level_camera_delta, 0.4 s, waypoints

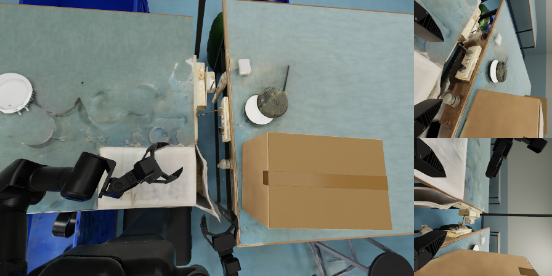R 120 758 -152, -22 13 97, 98 1 22, 90. L -30 715 52, 75 47 46, 53 0 -85, 94. Camera 857, 11 98 16, 99 -11 0

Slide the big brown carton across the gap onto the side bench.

R487498496499501500504 L500500500500500500500
